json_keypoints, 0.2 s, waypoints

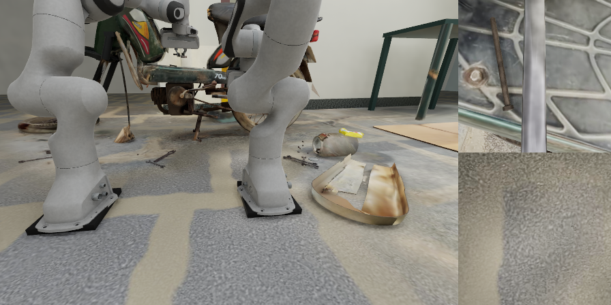R 329 -306 312, -1 1 -100, -2 -100 -1, 78. L 647 18 517, 37 10 -92, 28 -96 1, 13. Camera -646 -98 403, 93 -11 -35, -12 -99 0
{"right": {"points": [329.7, -307.1, 432.4, 330.0, -256.9, 313.0, 328.0, -354.8, 311.9]}, "left": {"points": [602.5, 5.6, 627.5, 651.7, 2.1, 516.9, 642.4, 33.7, 516.6]}}

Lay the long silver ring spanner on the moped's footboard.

{"right": {"points": [329.7, -307.1, 432.4, 330.0, -256.8, 312.9, 327.9, -354.8, 311.9]}, "left": {"points": [667.2, 2.1, 606.5, 713.6, 3.8, 494.9, 704.2, 30.6, 495.0]}}
